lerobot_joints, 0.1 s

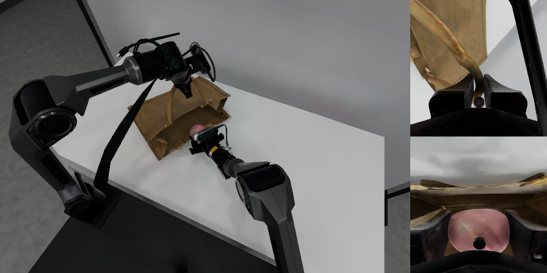R joints 38 146 -75 -17 -44 10, 395 129 65, 53 76 -37, -82 57 1, 61. L joints -28 105 -89 36 60 1, 442 205 298, 56 27 -78, 47 67 57, 13. Camera 12 -77 779, 46 21 -86, 42 -91 0
{"right_j1.pos": 38.0, "right_j2.pos": 145.8, "right_j3.pos": -75.3, "right_j4.pos": -17.3, "right_j5.pos": -43.7, "right_j6.pos": 10.0, "right_grip.pos": 61, "left_j1.pos": -27.9, "left_j2.pos": 104.7, "left_j3.pos": -89.2, "left_j4.pos": 35.6, "left_j5.pos": 59.7, "left_j6.pos": 1.4, "left_grip.pos": 13}

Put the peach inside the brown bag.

{"right_j1.pos": 39.0, "right_j2.pos": 151.2, "right_j3.pos": -88.1, "right_j4.pos": -20.0, "right_j5.pos": -35.5, "right_j6.pos": 13.4, "right_grip.pos": 54, "left_j1.pos": -27.9, "left_j2.pos": 104.7, "left_j3.pos": -89.2, "left_j4.pos": 35.5, "left_j5.pos": 59.7, "left_j6.pos": 1.4, "left_grip.pos": 6}
